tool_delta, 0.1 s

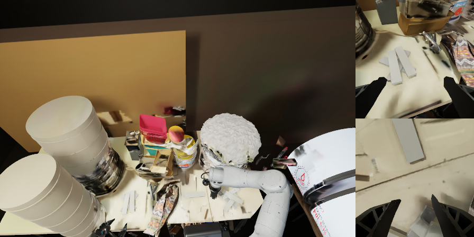R 195 1208 483, 0 100 1, 26 -1 97, 49. L -365 1101 284, 23 59 78, 96 0 -28, 82. Camera 1275, -2 71 70, 100 3 0

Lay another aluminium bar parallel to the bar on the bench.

R436509495499500524499
